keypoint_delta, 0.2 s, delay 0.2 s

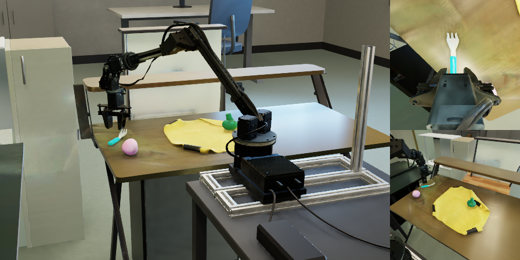R -220 436 1369, 1 100 -1, 95 -2 -32, 31. Camera 489, 0 31 95, 100 0 0

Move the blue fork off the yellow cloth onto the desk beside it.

R500467500491499505500501502
